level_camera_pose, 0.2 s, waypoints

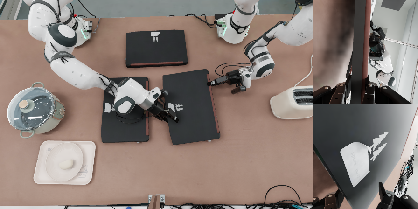R 74 1005 262, 72 57 -40, 58 -81 -11, 64. L 276 962 466, -96 6 -26, 1 -97 -24, 28. Camera 1052, -2 94 34, 100 2 0
R518751315572557460558419489064 L569741367404506474501403476028

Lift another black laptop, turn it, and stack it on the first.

R521753315574555461556418491064 L569741367404505474501403476000
